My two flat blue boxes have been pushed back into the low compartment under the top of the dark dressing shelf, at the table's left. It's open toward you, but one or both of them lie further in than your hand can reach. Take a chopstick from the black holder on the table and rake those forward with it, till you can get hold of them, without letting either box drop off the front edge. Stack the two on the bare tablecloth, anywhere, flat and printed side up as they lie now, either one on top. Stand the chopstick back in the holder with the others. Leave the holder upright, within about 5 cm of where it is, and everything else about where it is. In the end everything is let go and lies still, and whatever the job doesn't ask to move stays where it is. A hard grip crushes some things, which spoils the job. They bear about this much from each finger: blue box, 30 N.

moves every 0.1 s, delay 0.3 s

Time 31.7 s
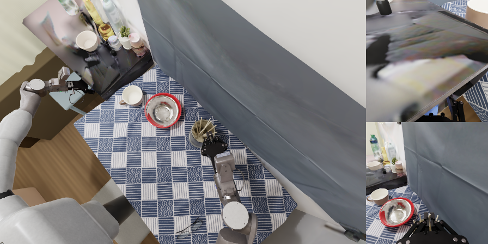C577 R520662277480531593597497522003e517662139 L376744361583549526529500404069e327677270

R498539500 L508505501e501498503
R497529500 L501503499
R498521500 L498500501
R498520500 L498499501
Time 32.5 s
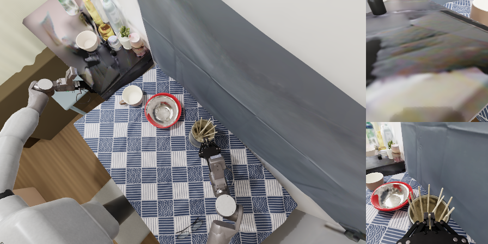C577 R520691276480532593598498522003e512671137 L382748363584548526529500404069e331678273

R498500501
hold
hold
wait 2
R500501500500500500519 L500500500500500500494
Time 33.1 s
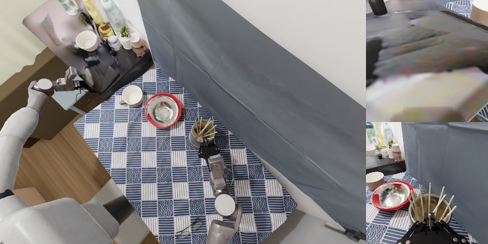C577 R520691277480532593597498522003e511671137 L382747363584548526529500404069e331678273

R500500500500501500519 L500500500500500500494
R500500500500501500514 L500500500500500500488
L500500500500500500488
L500500500500500500488
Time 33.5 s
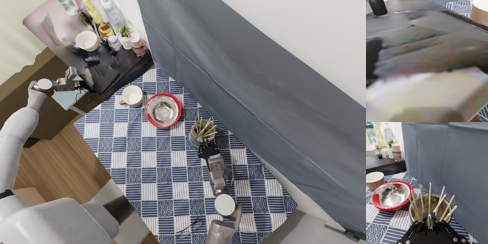C577 R519692277480532593598498522012e511671137 L382747363584548526529500404066e331678273

L500500500500500500488
L500500500500500500488
L500500500500500500488
L500500500500500500488
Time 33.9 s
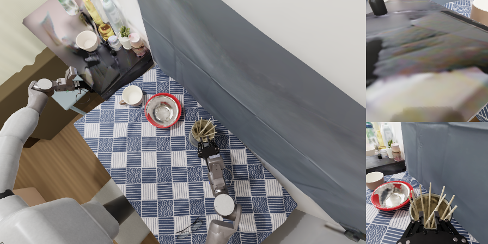C577 R519692277480532593598498522020e511671137 L382747363584548526530500404050e331678273

L500500500500500500494
L500500500500500500494
R503499490 L493494493500500500494
R505498480 L485487485500500500504
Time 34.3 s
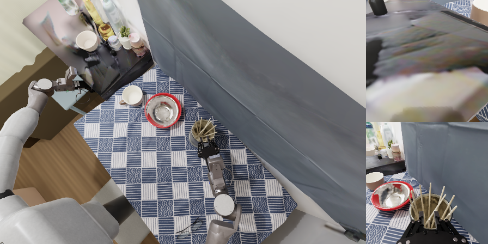C577 R519691277480532593598498522020e511671137 L382747363584548526530500404047e330678272

R507498473 L473484473
R506499471 L468484465
R506499474 L467484460499495502500
R504501486 L479490472499495502500
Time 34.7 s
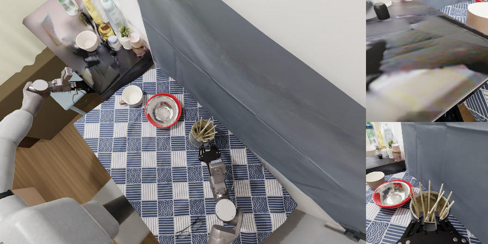C577 R520691272480532593598499521020e511670132 L378743360584547527530500405047e323675268

R503500487 L480489465499494502500
R501499491 L480480466500482500500
R502500495 L482480458498475500500
L495480451498474500500
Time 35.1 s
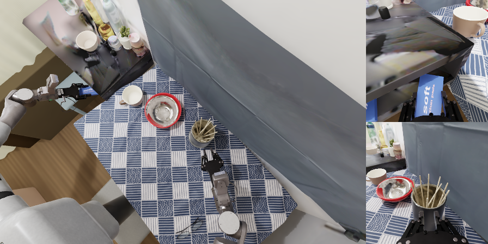C577 R522690263480532593598498521020e511666125 L367736348582548533537501407047e307666252

L508479449500475500500
L531489447500486499500
L547498448500495499500
L552504452
